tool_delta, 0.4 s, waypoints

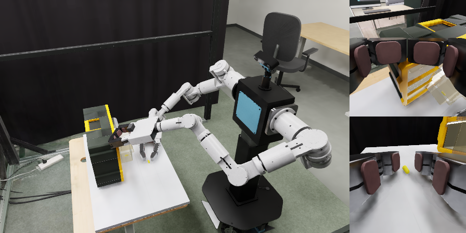R -167 1146 1205, -1 14 -99, -100 3 1, 41. L -343 851 1047, -91 37 18, 20 2 98, 0. Base. Camera 1174, 0 56 83, 100 0 0

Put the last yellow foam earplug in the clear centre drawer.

R497500503500500501501 L501500500501499500500 B500500499
